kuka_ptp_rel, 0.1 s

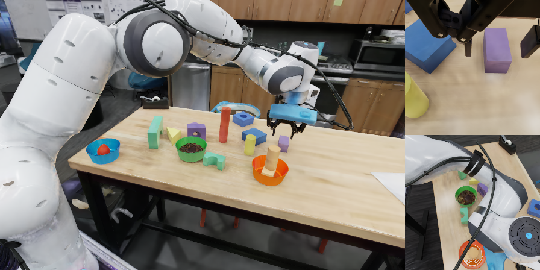R joints -26 37 -7 -80 16 127 -46, 669 -374 85, 21 3 -98, 10 -99 -1, 62. Camera -124 -427 505, 77 39 -50, 45 -89 2

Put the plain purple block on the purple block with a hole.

PTP_REL {A1 -0.17, A2 0.97, A3 0.29, A4 1.30, A5 0.18, A6 -0.18, A7 -0.10}
GRIP(62.0)
